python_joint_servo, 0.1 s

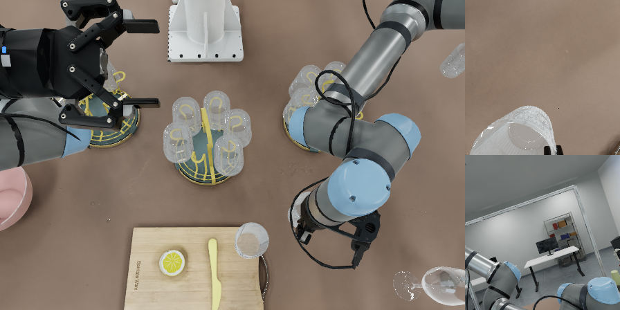R joints 61 -36 63 36 128 69, 594 -65 539, 1 100 0, 94 -1 -33, 87. L joints -53 -146 -56 -98 -125 -104, 702 208 116, -4 2 -100, 85 -53 -5, 7. Camera 834 -16 815, -40 9 -91, 7 100 7
right.servo_j([1.073, -0.625, 1.096, 0.622, 2.237, 1.206])
right.gripper.move(0.087)
left.servo_j([-0.927, -2.555, -0.978, -1.704, -2.190, -1.819])
left.gripper.move(0.007)

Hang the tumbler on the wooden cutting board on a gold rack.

left.servo_j([-0.991, -2.544, -1.153, -1.769, -2.225, -1.642])
left.gripper.move(0.000)
